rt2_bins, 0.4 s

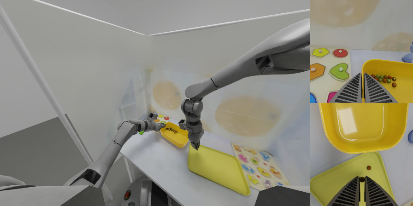R 252 -255 63, 3 -31 -95, 67 -70 25, 10. L 479 -62 53, 57 -66 -49, -68 -71 17, 4. Base. Camera -126 24 592, 89 0 -46, 0 -100 0

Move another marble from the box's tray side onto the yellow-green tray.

0 125 127 117 128 130 126 242 128 128 128 128 128 128 255 128 128 128
